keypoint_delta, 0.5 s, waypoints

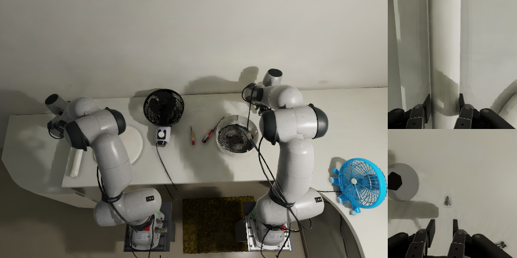R 384 1213 762, 0 100 0, 39 0 -92, 30. L -716 1243 638, 0 100 0, 100 0 3, 41. Camera 1275, -2 89 46, 100 2 0

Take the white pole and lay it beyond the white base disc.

R500500500498500504502500496 L497513498460499499540499502
